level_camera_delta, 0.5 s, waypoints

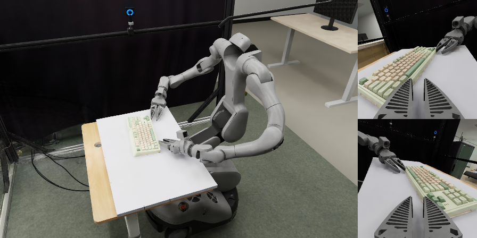R -161 1034 1525, -16 30 -94, -98 -17 11, 28. L -96 1033 1276, -69 30 66, 72 17 68, 29. Camera 1074, 0 56 83, 100 0 0

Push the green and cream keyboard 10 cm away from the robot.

R466496505500501501502 L486498477500499500501
